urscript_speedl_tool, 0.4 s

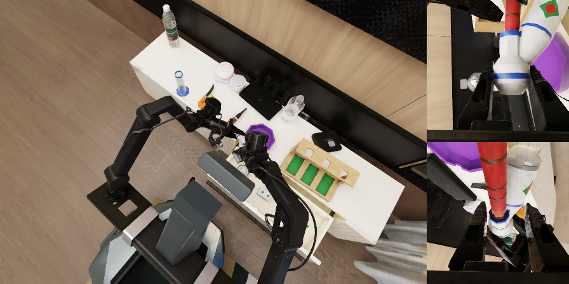R 134 838 261, 3 85 52, -89 26 -37, 34. L 118 847 323, 91 29 -30, -33 94 -9, 34. Camera 1140, 0 94 33, 100 0 0

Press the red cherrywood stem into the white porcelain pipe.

speedl(in_tool([-0.018, 0.013, -0.059, 0.49, -0.39, 0.32]), a=5) # right
rq_move(255) # right
speedl(in_tool([-0.026, 0.012, -0.024, 0.32, -0.38, -1.14]), a=5) # left
rq_move(255) # left
